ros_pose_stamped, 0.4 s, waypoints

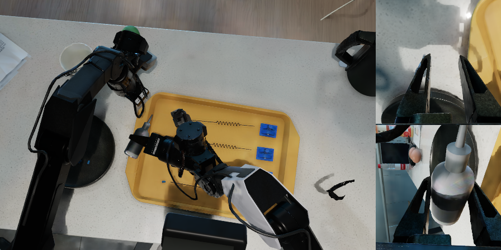R 358 184 100, 21 90 -39, 8 -41 -91, 34. L 487 230 60, 11 -5 -99, -47 -88 -1, 28. Camera 144 24 1118, 26 4 -96, 17 -99 0
right_pose: {position: {x: 0.3580, y: 0.1840, z: 0.1000}, orientation: {x: -0.832, y: 0.025, z: -0.112, w: 0.542}}
right_gripper: {position: 0.0339}
left_pose: {position: {x: 0.4874, y: 0.2298, z: 0.0603}, orientation: {x: 0.969, y: -0.241, z: 0.058, w: 0.010}}
left_gripper: {position: 0.0277}

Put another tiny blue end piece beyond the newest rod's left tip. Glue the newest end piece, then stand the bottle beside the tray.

right_pose: {position: {x: 0.2968, y: 0.2117, z: 0.1067}, orientation: {x: -0.764, y: -0.222, z: -0.264, w: 0.545}}
right_gripper: {position: 0.0225}
left_pose: {position: {x: 0.4876, y: 0.2299, z: 0.0604}, orientation: {x: 0.969, y: -0.241, z: 0.059, w: 0.010}}
left_gripper: {position: 0.0284}
